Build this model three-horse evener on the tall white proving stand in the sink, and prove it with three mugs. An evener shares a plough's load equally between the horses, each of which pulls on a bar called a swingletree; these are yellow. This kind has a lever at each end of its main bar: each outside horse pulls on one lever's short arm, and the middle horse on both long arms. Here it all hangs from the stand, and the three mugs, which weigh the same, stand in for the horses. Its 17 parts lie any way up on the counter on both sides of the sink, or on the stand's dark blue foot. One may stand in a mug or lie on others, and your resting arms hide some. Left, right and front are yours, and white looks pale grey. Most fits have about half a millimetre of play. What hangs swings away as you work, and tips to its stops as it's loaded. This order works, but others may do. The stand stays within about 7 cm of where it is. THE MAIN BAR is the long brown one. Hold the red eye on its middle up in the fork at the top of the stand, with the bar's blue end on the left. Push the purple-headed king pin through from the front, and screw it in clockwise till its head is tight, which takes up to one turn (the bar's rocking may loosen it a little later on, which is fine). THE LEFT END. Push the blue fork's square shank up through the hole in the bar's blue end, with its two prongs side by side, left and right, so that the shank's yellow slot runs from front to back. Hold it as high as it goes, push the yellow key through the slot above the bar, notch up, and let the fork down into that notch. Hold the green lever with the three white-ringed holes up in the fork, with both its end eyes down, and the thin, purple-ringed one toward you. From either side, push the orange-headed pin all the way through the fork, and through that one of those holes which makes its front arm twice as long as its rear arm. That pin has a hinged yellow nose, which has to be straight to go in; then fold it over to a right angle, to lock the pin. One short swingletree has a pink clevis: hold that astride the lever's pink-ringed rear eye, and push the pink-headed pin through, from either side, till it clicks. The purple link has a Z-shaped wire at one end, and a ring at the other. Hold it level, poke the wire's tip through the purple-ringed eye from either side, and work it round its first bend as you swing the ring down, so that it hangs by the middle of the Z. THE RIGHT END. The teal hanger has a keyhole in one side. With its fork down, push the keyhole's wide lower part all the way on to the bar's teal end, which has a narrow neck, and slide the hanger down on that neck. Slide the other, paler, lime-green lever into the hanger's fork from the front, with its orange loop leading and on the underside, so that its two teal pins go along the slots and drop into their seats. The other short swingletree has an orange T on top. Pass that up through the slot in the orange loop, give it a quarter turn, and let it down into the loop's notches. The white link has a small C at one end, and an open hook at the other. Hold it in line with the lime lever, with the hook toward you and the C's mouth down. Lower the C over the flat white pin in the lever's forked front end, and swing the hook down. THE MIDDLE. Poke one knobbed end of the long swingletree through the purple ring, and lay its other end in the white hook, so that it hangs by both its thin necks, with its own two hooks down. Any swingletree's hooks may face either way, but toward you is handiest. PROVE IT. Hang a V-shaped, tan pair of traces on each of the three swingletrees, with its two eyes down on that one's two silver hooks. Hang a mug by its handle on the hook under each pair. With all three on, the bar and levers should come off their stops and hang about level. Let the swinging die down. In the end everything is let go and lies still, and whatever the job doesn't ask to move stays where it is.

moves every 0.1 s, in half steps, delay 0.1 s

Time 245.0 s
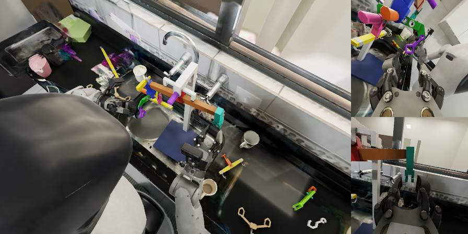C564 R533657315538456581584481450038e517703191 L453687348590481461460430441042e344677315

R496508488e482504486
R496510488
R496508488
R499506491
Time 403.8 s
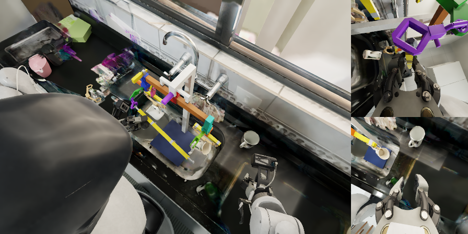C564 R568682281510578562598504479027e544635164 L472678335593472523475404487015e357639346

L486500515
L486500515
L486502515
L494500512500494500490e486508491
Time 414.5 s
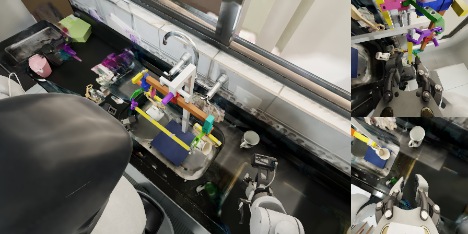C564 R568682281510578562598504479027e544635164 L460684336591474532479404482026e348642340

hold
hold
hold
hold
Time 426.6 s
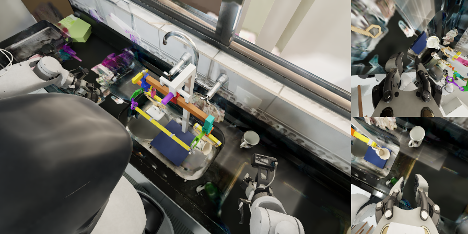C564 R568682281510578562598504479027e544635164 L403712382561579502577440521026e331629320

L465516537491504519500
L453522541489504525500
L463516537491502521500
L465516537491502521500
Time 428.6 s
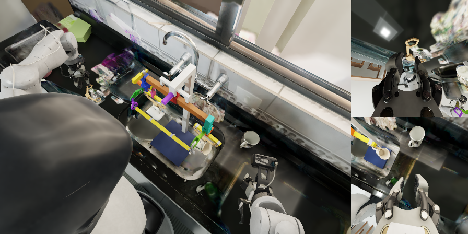C564 R568682281510578562598504479027e544635164 L374725406510597476598496521026e365641350

L494500505
hold
hold
hold
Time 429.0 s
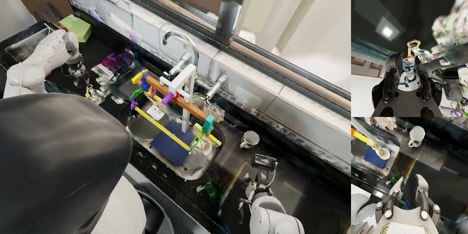C564 R568682281510578562598504479027e544635164 L373725407507597475598499521026e369641352

hold
L501520494
L500540490
L499540488
L500528490
L501516494
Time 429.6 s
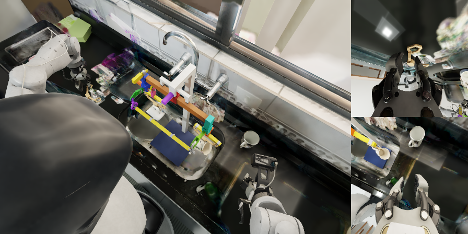C564 R568682281510578562598504479027e544635164 L373731406507597475598498521026e369643351

L500510497
L499508498
L500508497
L502504499500500500486
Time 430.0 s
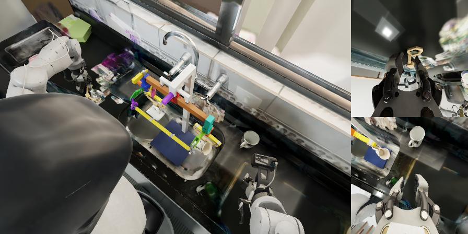C564 R568682281510578562598504479027e544635164 L373733405507597475598499521026e369644351

L499502498500498500486
L499500498500498500491
hold
hold
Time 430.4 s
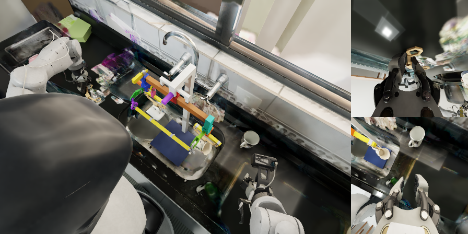C564 R568682281510578562598504479027e544635164 L373734405507597475598499521013e368644351

hold
hold
L498500501500500500487
L500500500500500500487
L502500499500500500494
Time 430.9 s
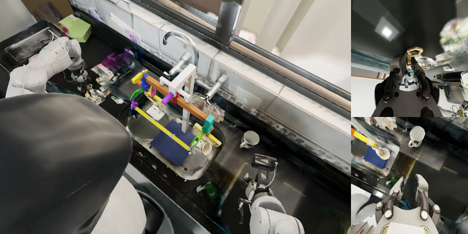C564 R568682281510578562598504479027e544635164 L373734405507597475598499521007e368644351

L502500499500500500494
L498500501500500500494
hold
hold
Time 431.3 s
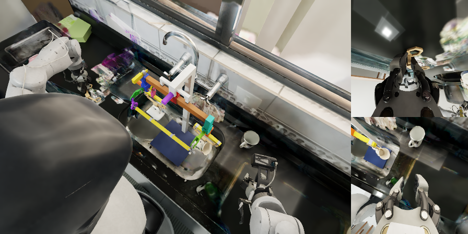C564 R568682281510578562598504479027e544635164 L373734405507597475598499521007e368643351

L503480500
L502460499
L498450501
L497450502e485464496
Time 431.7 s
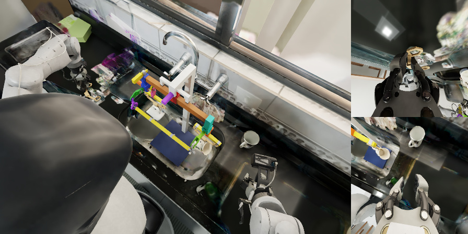C564 R568682281510578562598504479027e544635164 L373729405507597475598499521007e366641351

L500470503e496476501
L494488502
L496498501
L497500500
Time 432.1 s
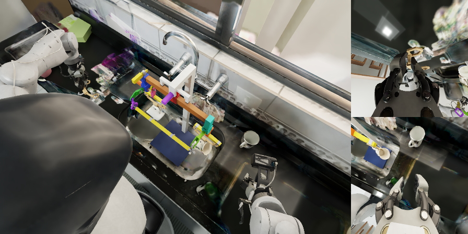C564 R568682281510578562598504479027e544635164 L373724405507597475598498521007e365637350

hold
hold
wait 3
L523494484509498491494
L547488466516498481494
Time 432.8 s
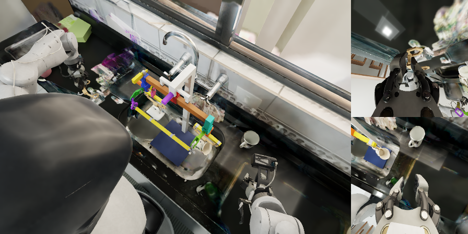C564 R568682281510578562598504479027e544635164 L374724405508597476598498522007e363637349

L547486463515502479494
L552484462516500481494
L558484458518498480494
L549486462513500481494
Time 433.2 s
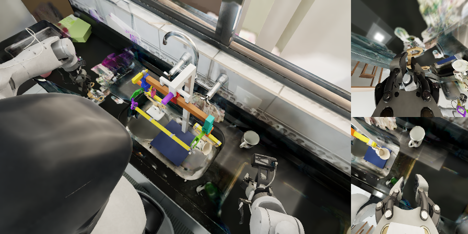C564 R568682281510578562598504479027e544635164 L383722398520597489596483523007e347633339

L549486462515500479494
L555484460519498479494
L547486463514500482494
L549486462514500482494
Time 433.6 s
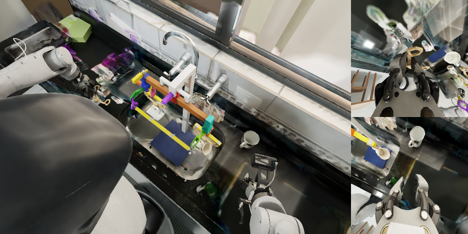C564 R568682281510578562598504479027e544635164 L393720390534594500592467521007e336634328

L554484458518498480494
L545488460514500482494
L546488462514500482494
L556486457518498480494
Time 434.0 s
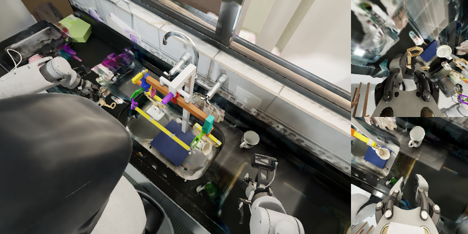C564 R568682281510578562598504479027e544635164 L403717384546588512586453518007e330635319

L548488458514498482494
L547488459514500482494
L553486457518498480494e484496465
L547488459513498483494e490492473
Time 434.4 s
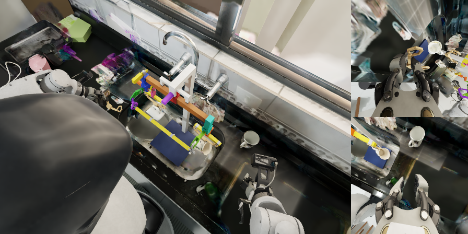C564 R568682281510578562598504479027e544635164 L414715377557579524579439512007e326637311

L544492456514500485494
L553486457518498480494
L546492457513500483494
L546490457513500483494
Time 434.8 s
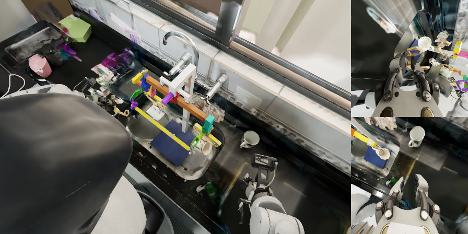C564 R568682281510578562598504479027e544635164 L424712369566567533570429506007e324637305

L553486457518498480494
L546490457513498483494
L547492456513500483494
L554486456518500480494
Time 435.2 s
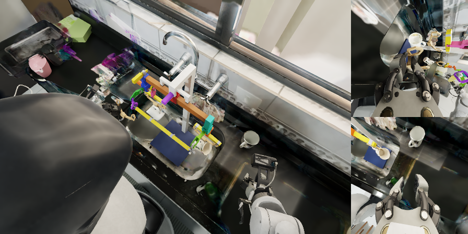C564 R568682281510578562598504479027e544635164 L433709363573554542560420499007e324637304

L549490455513500483494
L549492455513500483494e518492551
L556488452516500481494e533492580
L548496450511502485494
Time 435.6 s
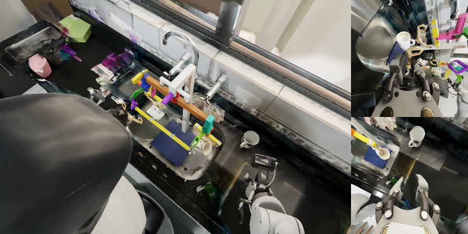C564 R568682281510578562598504479027e544635164 L443706356578537551549413489007e328637312

L548494450511502485494
L554488451516500481494
L551494451514504485494
L551500448512506486494
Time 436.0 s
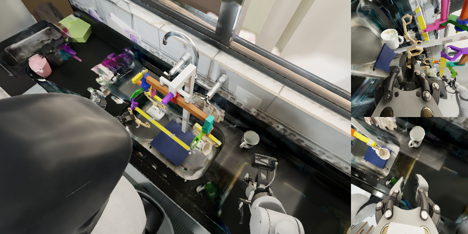C564 R568682281510578562598504479027e544635164 L453703349580520556537409480007e343637335

L556494447516502481494e624556576
L551494448511504485494e583566539
L548496453511502485494
L548490458514500482494
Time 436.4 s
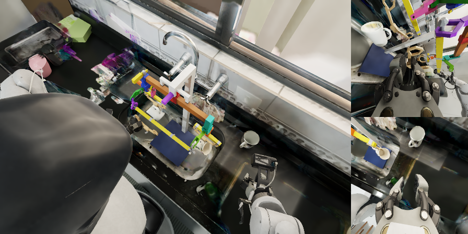C564 R568682281510578562598504479027e544635164 L463701341582505557527409469007e364646349

L549492455513502483494e531588488
L526498474506500491494e494562477
L517500483503498493494
L522494482506498491494
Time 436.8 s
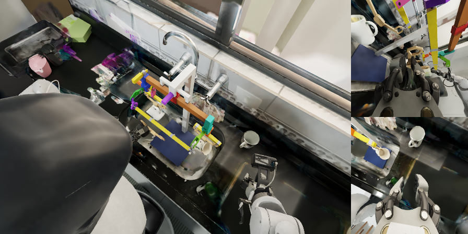C564 R568682281510578562598504479027e544635164 L470699335581493558519410462007e371659348

L525492477507500490494e503550480
L518496484504498492494e496542478
L513500488503498493494
L513498488
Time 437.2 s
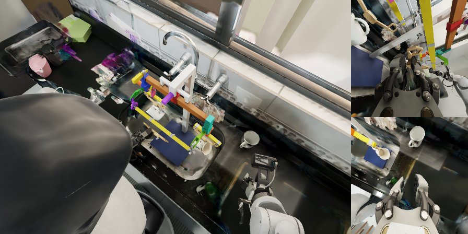C564 R568682281510578562598504479027e544635164 L474698332580485558514410458007e372667345

L512496489502502496494e490524483
L510496490504500495494e484528477
L506500495
L510498490502500496494
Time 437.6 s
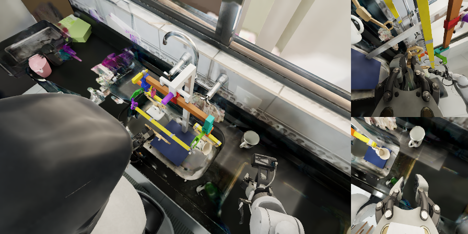C564 R568682281510578562598504479027e544635164 L476697330580482558512411456007e371671342

L507496493
L503498498e489512488
Le486510488
hold
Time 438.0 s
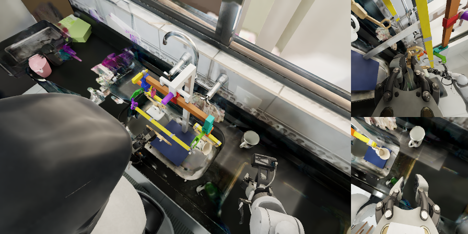C564 R568682281510578562598504479027e544635164 L477697329580480557510411455007e371673341

hold
hold
hold
L509498506
L515496514503500500494
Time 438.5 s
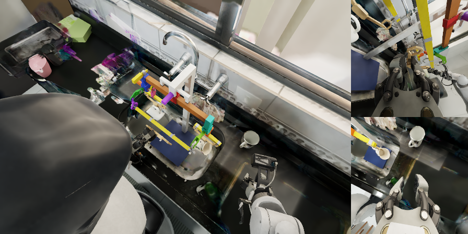C564 R568682281510578562598504479027e544635164 L477697330579480557510411455007e370673340

L517494517e486508488
L515494514e479512481
L507496517
L509494516
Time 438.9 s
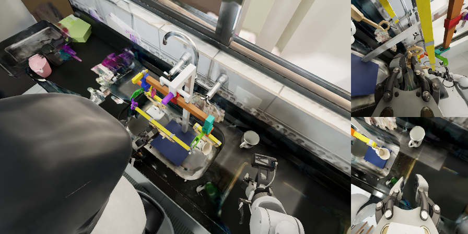C564 R568682281510578562598504479027e544635164 L480696332580479557510412454007e368675339

L509494516
L511494515e486508488
L507496510e483512483
L500506507
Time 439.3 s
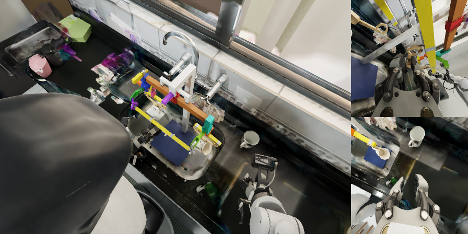C564 R568682281510578562598504479027e544635164 L483694335580479557510412453007e368675338

L500512503
L501510502
L503510500e491512484
L503512500e489516481
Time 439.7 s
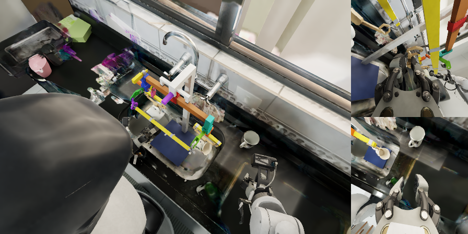C564 R568682281510578562598504479027e544635164 L483696336580479557511412453007e366676336

L500512500
L500506500
hold
hold
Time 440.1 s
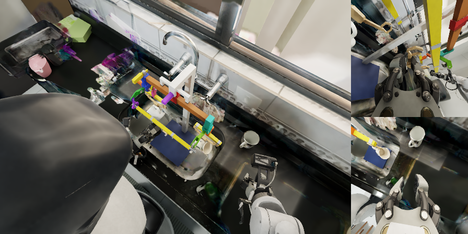C564 R568682281510578562598504479027e544635164 L483698336579479557511412453007e365678334

hold
hold
hold
hold
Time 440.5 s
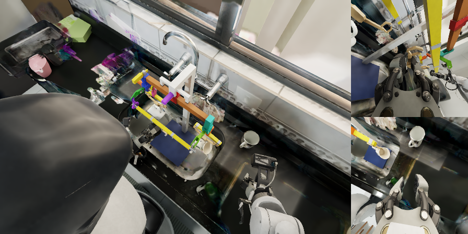C564 R568682281510578562598504479027e544635164 L483698336579479557511412454007e365678334

hold
hold
hold
hold
hold
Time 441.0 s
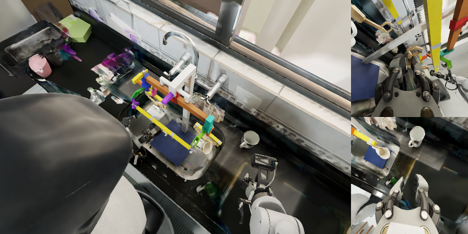C564 R568682281510578562598504479027e544635164 L483698336579479557511412454007e365678334

hold
hold
hold
hold
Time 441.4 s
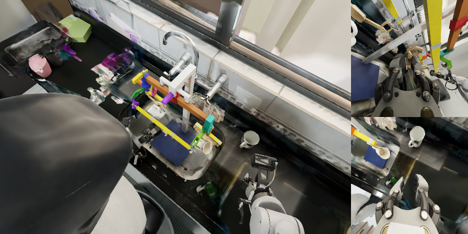C564 R568682281510578562598504479027e544635164 L483698336579479557511412454007e365678334

hold
hold
hold
L500500500500500500514
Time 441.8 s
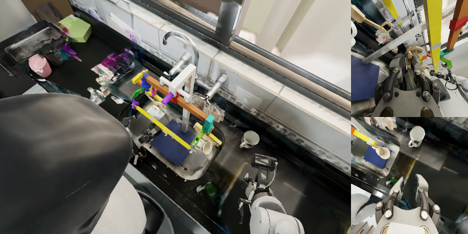C564 R568682281510578562598504479027e544635164 L483698336579479557511412454007e365678334

hold
hold
L500500500500500500492
L500500500500500500491
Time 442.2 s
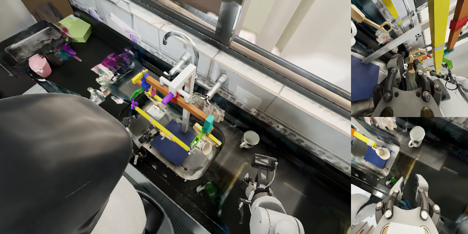C564 R568682281510578562598504479027e544635164 L483698336579479557511412454018e365678334

L500500500500500500494
hold
hold
hold
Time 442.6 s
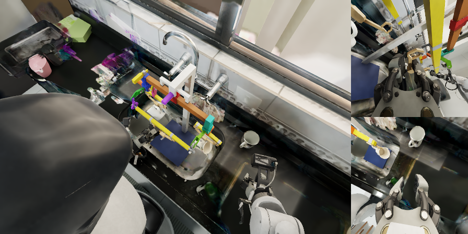C564 R568682281510578562598504479027e544635164 L483698336579479557511412454012e365678334

L500500500500500500508
L500500500500500500508
L500500500500500500505
hold
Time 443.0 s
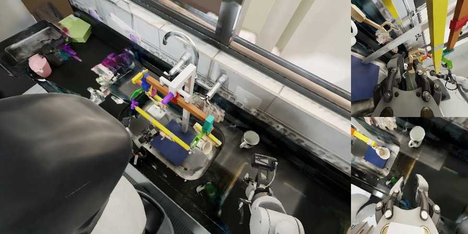C564 R568682281510578562598504479027e544635164 L483698336579479557511412454019e365678334

hold
hold
hold
hold
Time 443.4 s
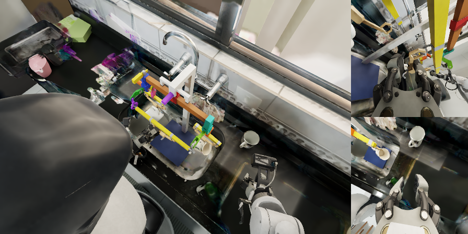C564 R568682281510578562598504479027e544635164 L483698336579479557511412454019e365678334

hold
hold
hold
L485502489
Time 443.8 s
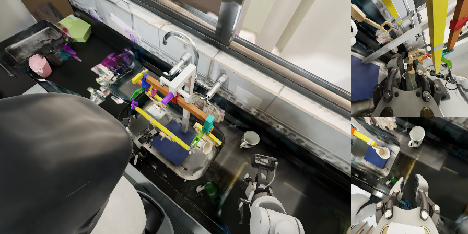C564 R568682281510578562598504479027e544635164 L483698336579479557511412454019e365678334

L474504482
L473508480
L477506485e476504480
L481506487e475506479
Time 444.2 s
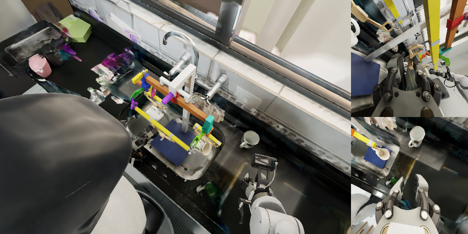C564 R568682281510578562598504479027e544635164 L479698333580479557510412453019e363678333

L481506491
L487502492
L488500494
L488502494
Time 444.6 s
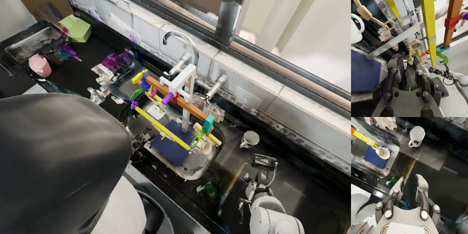C564 R568682281510578562598504479027e544635164 L476699331579479557510412454019e360679330

L488504494e482504481
L490502493e480504480
L492502499
hold
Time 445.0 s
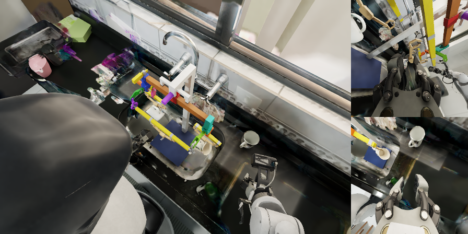C564 R568682281510578562598504479027e544635164 L474700329580479557510412454019e357679328

hold
hold
hold
hold
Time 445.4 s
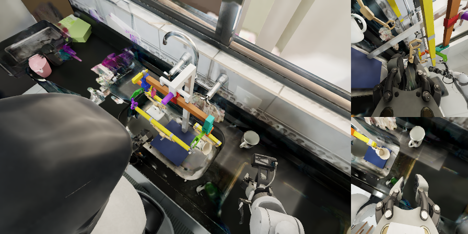C564 R568682281510578562598504479027e544635164 L474700329579480557511412454019e357679328

hold
hold
hold
hold
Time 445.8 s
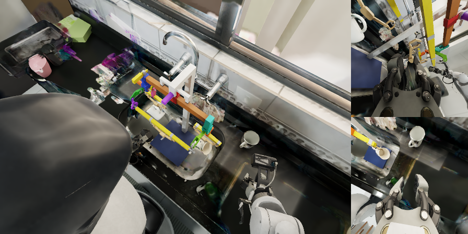C564 R568682281510578562598504479027e544635164 L474700329579479557511412454019e357679328

hold
hold
hold
hold
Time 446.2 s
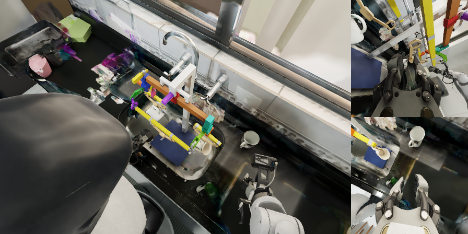C564 R568682281510578562598504479027e544635164 L474700329579479557511412454019e357679328

hold
hold
hold
hold
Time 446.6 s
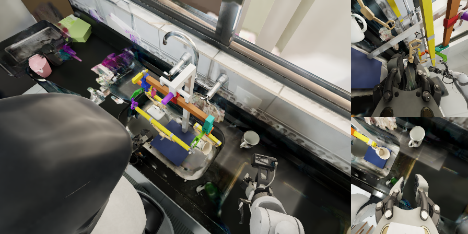C564 R568682281510578562598504479027e544635164 L474700329579479557511412454019e357679328

hold
hold
hold
hold
